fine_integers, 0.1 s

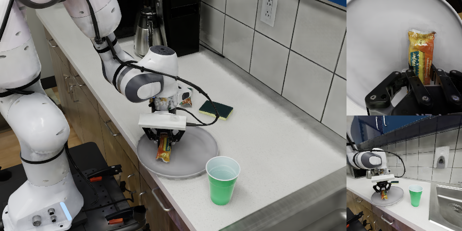R 365 32 21, 0 0 -100, -84 55 0, 33. Camera -30 -799 818, 37 72 -59, 89 -46 -1
36493,3248,2072,14968,-27596,-3,3261

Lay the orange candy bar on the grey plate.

36475,3250,2090,14970,-27600,-2,4
